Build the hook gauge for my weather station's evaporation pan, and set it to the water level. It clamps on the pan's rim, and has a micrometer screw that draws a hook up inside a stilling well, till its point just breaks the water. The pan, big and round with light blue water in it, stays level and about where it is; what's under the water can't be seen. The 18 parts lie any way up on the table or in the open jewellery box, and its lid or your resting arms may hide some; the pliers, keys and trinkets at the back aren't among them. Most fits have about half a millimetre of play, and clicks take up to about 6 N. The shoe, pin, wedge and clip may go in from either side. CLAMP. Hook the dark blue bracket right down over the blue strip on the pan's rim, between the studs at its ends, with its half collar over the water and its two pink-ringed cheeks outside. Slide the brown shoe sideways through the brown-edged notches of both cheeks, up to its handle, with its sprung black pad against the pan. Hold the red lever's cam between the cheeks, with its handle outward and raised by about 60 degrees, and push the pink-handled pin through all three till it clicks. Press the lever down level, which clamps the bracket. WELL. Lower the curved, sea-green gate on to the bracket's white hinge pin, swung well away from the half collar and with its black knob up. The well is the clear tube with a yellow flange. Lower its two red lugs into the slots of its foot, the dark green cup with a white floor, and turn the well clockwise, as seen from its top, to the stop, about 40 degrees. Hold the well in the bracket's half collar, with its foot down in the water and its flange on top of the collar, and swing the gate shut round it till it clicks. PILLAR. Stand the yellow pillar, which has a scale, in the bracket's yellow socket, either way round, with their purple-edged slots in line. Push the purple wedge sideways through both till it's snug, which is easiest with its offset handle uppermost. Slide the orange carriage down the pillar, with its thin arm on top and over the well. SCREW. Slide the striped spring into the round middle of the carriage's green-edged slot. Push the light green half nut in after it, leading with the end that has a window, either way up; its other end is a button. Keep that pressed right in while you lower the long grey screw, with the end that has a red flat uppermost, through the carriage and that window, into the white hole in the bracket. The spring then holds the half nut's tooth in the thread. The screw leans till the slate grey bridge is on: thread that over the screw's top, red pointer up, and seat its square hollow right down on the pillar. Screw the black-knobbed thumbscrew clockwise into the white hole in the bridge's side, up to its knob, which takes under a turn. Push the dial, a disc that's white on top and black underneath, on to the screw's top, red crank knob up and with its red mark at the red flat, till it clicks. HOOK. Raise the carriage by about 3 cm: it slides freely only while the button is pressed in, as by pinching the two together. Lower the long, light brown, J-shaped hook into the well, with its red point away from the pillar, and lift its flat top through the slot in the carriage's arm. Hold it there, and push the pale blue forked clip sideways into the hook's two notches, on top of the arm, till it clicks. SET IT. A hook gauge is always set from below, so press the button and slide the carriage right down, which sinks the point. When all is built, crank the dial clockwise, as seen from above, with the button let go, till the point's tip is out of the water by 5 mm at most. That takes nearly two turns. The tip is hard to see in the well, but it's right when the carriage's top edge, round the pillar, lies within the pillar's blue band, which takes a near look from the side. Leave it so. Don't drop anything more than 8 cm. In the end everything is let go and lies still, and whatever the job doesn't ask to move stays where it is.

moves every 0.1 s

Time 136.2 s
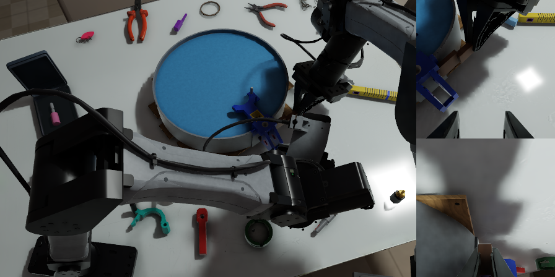C562 R535670357459587472560502420009 L530655329520561577597500475035

R497498498
R497497498
R497497498
R497498498
R497497499
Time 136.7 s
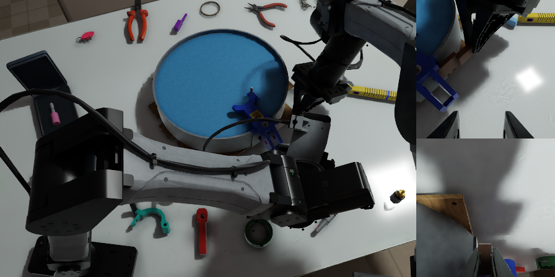C562 R534670356459587471559501419009 L530655329520561577597500475035

R498497500
R499497500
R499497501
R500497501
R500497501
R500497501
R500497501
R500497501
R500497501
R500498501
R500498501
R500498501
R500498501
R500498501
R500498501
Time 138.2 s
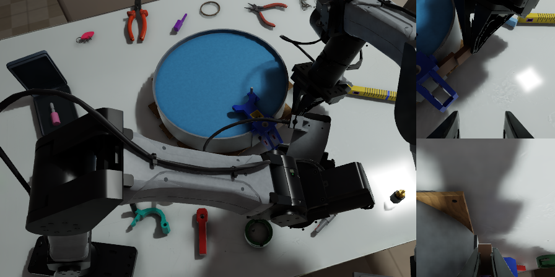C562 R534670356459586471559501419009 L530655329520561577597500475035

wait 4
R499500500
R498500499501499501491
R497499498
R495499496
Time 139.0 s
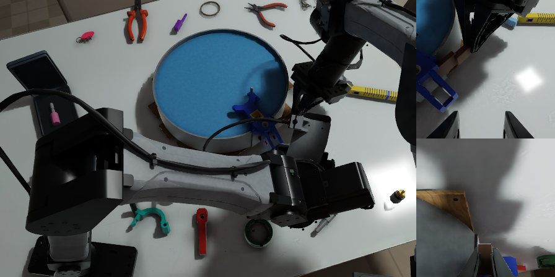C562 R534670356458586472559502419009 L530655329520561577597500475035

R495499496
R495499496
R496500497
R497501497
